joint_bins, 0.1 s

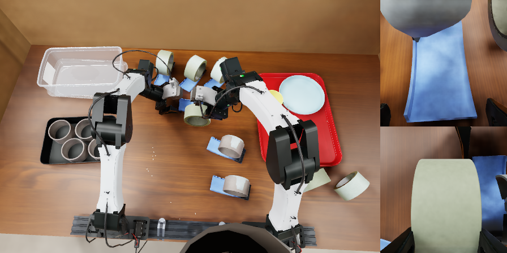R joints 19 119 95 -51 -29 -65, 399 -21 119, 4 53 -85, 100 -6 1, 48. L joints -3 146 109 -49 50 86, 477 83 22, 0 -78 -63, -100 1 -2, 79. Camera 0 13 908, 39 2 -92, 5 -100 0

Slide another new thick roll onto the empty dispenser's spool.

128 128 128 128 128 128 10 127 129 128 129 128 128 215
